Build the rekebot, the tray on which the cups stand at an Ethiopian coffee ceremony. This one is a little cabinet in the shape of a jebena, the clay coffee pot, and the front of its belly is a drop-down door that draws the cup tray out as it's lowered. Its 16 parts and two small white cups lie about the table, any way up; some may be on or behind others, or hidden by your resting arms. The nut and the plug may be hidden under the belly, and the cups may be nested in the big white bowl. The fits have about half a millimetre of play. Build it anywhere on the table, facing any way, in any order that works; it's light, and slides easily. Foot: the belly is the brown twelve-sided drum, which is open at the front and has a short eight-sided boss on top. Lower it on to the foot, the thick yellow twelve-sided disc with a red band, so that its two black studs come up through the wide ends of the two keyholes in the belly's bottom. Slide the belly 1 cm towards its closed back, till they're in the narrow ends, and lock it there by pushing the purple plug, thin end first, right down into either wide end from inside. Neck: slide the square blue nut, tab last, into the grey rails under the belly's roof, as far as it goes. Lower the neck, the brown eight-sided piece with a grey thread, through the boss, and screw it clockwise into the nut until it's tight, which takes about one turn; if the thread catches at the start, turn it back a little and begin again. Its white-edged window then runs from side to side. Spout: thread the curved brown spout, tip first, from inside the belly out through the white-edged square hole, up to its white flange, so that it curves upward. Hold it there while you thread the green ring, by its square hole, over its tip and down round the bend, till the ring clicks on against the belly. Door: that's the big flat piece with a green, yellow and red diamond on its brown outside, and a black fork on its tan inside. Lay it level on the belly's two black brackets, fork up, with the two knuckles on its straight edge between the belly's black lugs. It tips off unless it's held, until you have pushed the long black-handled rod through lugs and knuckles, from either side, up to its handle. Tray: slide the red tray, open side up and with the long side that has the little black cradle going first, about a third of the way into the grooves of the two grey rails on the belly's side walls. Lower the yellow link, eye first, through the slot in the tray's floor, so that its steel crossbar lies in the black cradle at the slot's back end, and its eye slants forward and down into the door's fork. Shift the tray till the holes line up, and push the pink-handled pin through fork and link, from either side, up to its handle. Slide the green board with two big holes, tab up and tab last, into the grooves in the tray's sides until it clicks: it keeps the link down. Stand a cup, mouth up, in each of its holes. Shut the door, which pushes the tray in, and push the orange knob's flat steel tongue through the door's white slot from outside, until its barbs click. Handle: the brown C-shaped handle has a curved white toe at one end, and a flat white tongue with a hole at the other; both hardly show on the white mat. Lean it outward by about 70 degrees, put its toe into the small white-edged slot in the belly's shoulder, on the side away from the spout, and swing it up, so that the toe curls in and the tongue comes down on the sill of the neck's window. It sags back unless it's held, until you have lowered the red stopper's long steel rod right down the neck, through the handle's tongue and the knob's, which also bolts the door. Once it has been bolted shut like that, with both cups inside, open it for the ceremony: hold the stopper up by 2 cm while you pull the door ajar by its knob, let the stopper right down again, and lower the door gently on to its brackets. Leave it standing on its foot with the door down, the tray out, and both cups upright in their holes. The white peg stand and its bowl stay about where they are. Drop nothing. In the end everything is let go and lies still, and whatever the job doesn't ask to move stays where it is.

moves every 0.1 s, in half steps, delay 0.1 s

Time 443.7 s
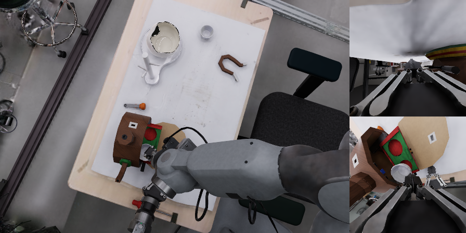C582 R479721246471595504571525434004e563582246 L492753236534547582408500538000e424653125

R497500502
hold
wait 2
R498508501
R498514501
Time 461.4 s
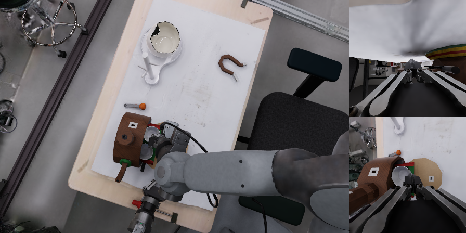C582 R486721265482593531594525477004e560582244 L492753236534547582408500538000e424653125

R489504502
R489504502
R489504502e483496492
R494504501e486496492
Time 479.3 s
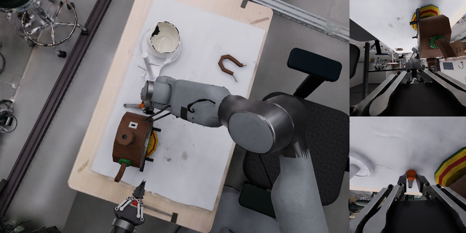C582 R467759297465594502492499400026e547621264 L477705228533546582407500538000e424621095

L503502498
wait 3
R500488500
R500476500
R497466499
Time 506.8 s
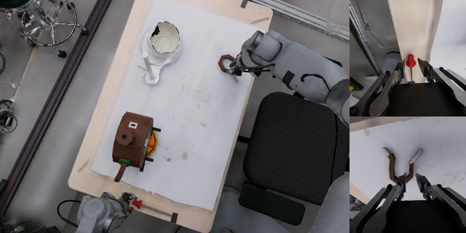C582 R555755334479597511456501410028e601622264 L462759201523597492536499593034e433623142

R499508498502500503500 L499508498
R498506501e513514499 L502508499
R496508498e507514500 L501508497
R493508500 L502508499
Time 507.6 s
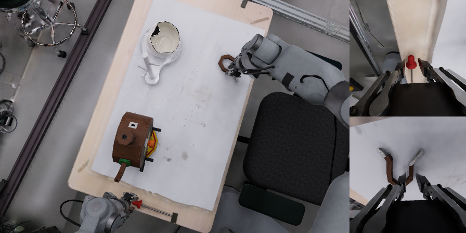C582 R554759334477597512455500410028e602625264 L463761201523597492536499593034e433624143

R497506502 L500506500
R497502502500498500472 L500504500500498500466
R496498500500498500472 L500504500500498500466
R496498500500500500483 L499502498500500500478
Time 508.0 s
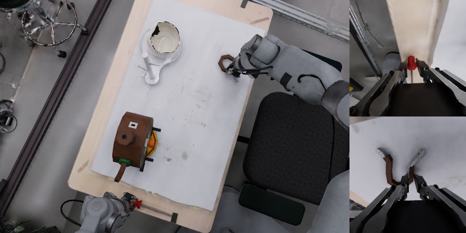C582 R554760335477597512456500410014e601626265 L463762201523597492536499593020e433625143

R496498500500500500490 L499502498500500500483
R496498500500500500490 L499502498500500500483
R497498499500498500490 L499502498498500501483
hold
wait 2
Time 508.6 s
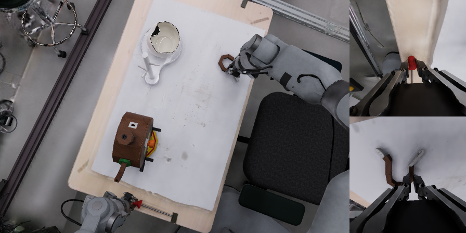C582 R554760335477597511456500410011e601626265 L463762201523597491536500593018e434625143

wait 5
R497490499500502500490 L500490500
R495478499499502503490 L500478500
R495472499 L499468503
R498474497499504503490 L500462507
R495476496 L502464508
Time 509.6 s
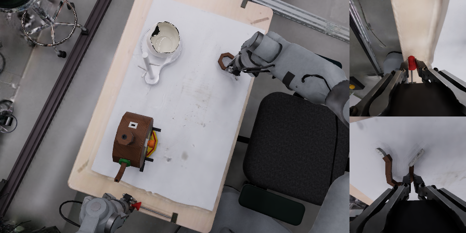C582 R553755335476596512455500410011e603624264 L462759200522597490536502593018e434623143

R487480501499502505490 L505468509502496496490
R480484505501502509490 L506472506501490495490
R477484509502502511490 L503474505500490496490
R475484508501502509490 L501474506500490496490
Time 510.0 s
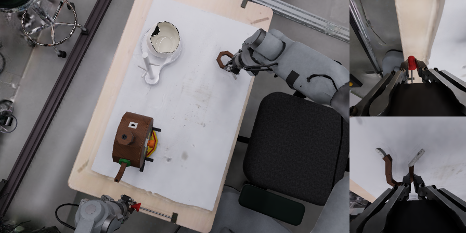C582 R550751335472595512454498411011e605623263 L463754199525596490531501595018e433620140

R475484508501502509490 L502474511501490495490
R477482509502502508490 L501476509500488493490
R479482508502502511490 L501480509499486494490
R476482507502500511490 L501482509499486494490
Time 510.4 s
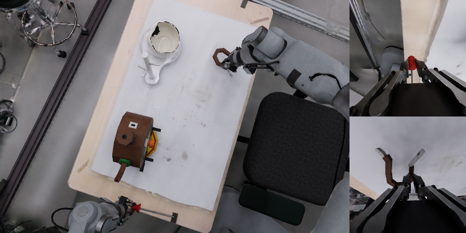C582 R546748337467593513454496411011e606623262 L463751199530595491523502597018e432619138

R477482509502502511490 L503482510500486493490e485516476
R476480510502502511490 L501482509500486493490e483520473
R477482509502502508490 L506482510499486491490
R479480508502502508490 L507482512499486491490
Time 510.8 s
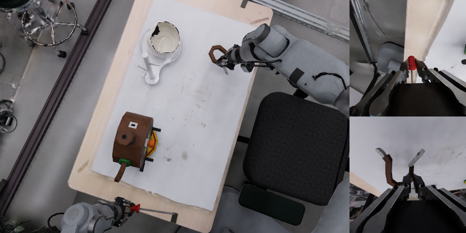C582 R541744338461591515453494412011e608624262 L463748199535593492513504599018e430621134

R477480509502502511490 L503482510500488493490
R477480509502502511490 L502482508499488494490
R479482508501502509490 L505480509498486492490e488516480
R479480508501502509490 L503480510499486491490e488518477
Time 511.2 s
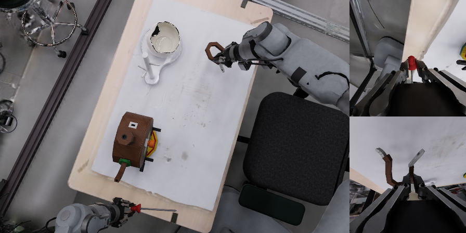C582 R537740340455588516453493412011e609625261 L464746199540591493504506600018e429622132

R479480508502502511490 L505480511501486490490
R479478508502502511490 L505480511499486491490
R479478508502502511490 L503480510498486492490
R479478508502500508490 L503482510499488494490
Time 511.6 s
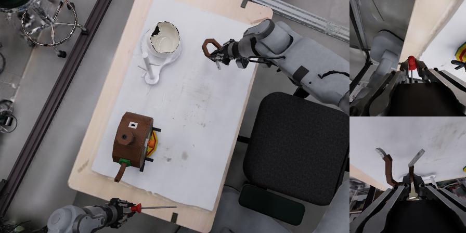C582 R533736342450585518453491412011e611625261 L465743200546588495494509599018e427625128

R481480507502502508490 L502480511500488493490
R478478506502502511490 L503478510499486491490
R478478506502502511490 L501480509499486491490
R480478505501502509490 L503480510499488491490
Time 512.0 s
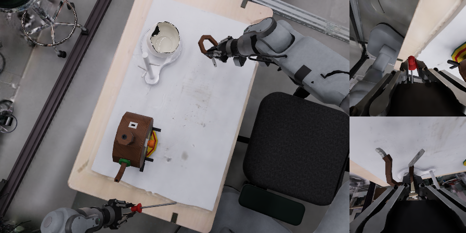C582 R529732343445581520453489413011e612626260 L466740200551586497485512598018e426625126

R478478506501502509490 L503480510498488492490
R479478508502500511490 L502480511499486494490
R481480507502502511490 L501478509499486494490
R485480507501504509490 L501478509499488491490
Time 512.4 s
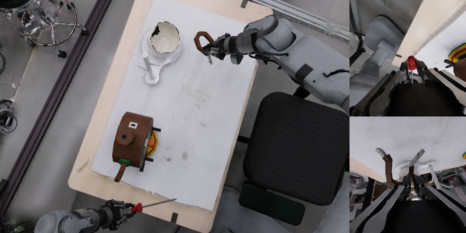C582 R524727345440577521453487413011e612626260 L466737200556583500476516596018e426626124

R481478507501502509490 L502476511499488491490
R481476507502502508490 L500480512498486492490
R483478506502502508490 L502480508498488492490
R480476505501502509490 L502478508499488491490
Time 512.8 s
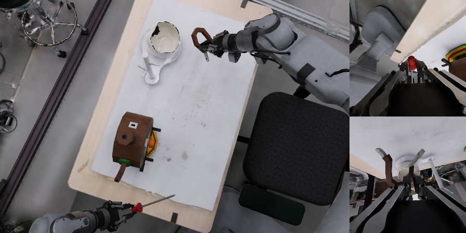C582 R521723346436573523452485413011e614627260 L467734201561579503469521593018e425626122

R480476505501502509490 L501478509499486491490
R483476506502502511490 L501478509498486492490
R484478508502502511490 L501480509499488494490
R483478506501502509490 L501478509499488494490
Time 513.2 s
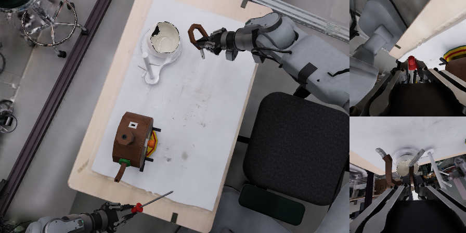C582 R517718347431569524453483414011e614628259 L467731201565576506461526589018e424627119

R483476506501502509490 L501478509498488492490
R483476506501502509490 L501476509498488492490
R484476508501504509490 L499478510498486492490
R484478508501504509490 L501478509498486492490
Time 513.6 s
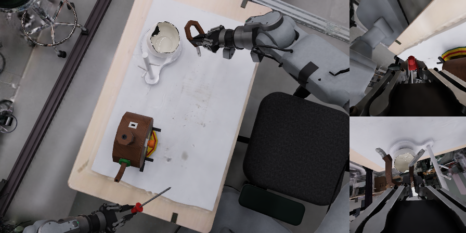C582 R514713348428564525453481414011e615628259 L468728201568573510455531584018e424627117

R483478503501502509490 L501478509498488492490
R483476503501502509490 L502478508499488491490
R483476506501504509490 L501478509499488491490
R483474506502504511490 L500478507498486492490
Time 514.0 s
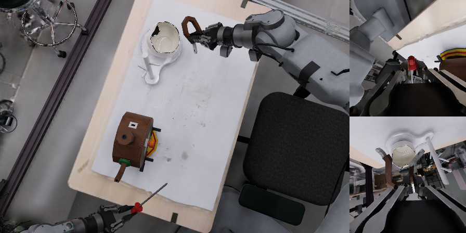C582 R510709349425560527452478415011e616629259 L468725202571569514449537578018e423627114

R483476503501502509490 L501478509499488494490
R483478503499502510490 L501478509499488494490
R482474504501504509490 L501476509498488492490
R484476505501504509490 L499476510498488492490
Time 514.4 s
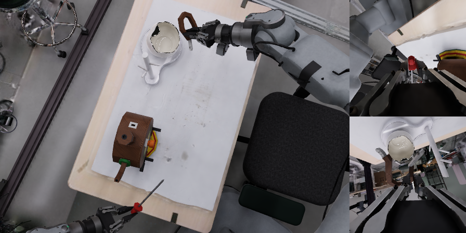C582 R507704350421554529452476416011e616629259 L468722202574565518445543572018e423628111

R482474501499504510490 L499478510498486492490
R486476504498504508490 L498478508499486494490
R485476502498502508490 L500478507499488494490
R483476503499504510490 L501476509499488494490
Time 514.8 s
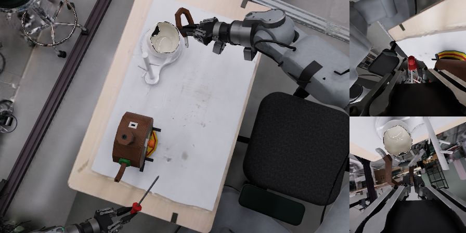C582 R504699351419550531451472417011e616630259 L468719203575562523441549564018e422628108

R484476505499504510490 L499476510499488494490
R485476502498504508490 L499476510498488492490
R485478502498504508490 L499476510498488492490
R484476500498504508490 L499478510499488494490
